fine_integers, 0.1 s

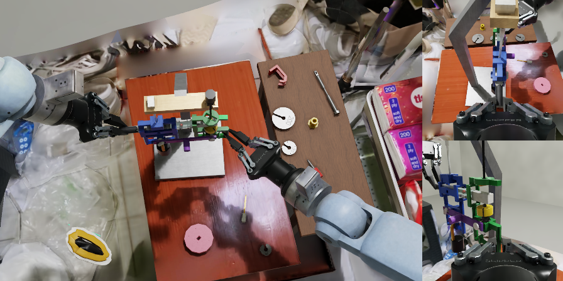R 471 -76 218, 75 61 -27, 64 -77 1, 10. L 481 130 286, -2 -51 -86, -100 3 1, 13. Camera 108 6 1352, 30 -4 -95, -13 -99 0
47070,-7618,21789,-20940,-7622,-15954,976,48123,12952,28648,18848,-19414,5126,1292

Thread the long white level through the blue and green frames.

47083,-7626,21800,-20929,-7618,-15953,912,48144,12856,28466,18866,-19407,5142,0
